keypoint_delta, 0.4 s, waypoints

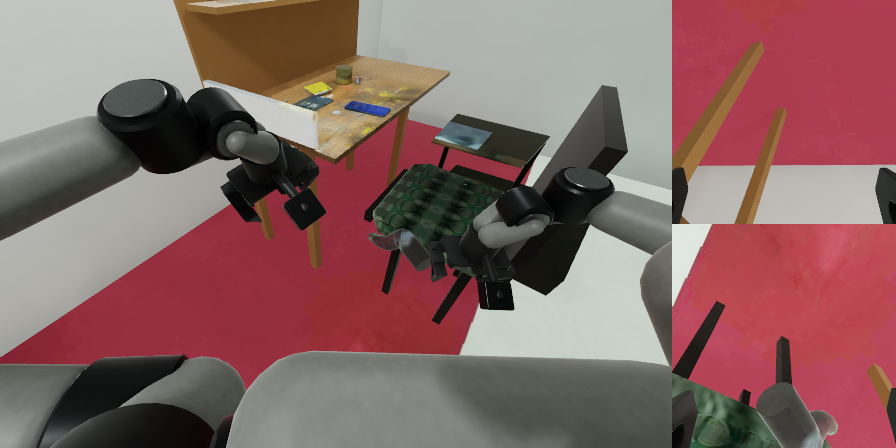R 244 444 283, -2 100 2, -100 -2 3, 89. L -98 294 340, 0 95 31, -76 20 -61, 89. Base. Camera 409, 0 72 70, 100 0 0

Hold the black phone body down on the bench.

L498509518520503466512509478
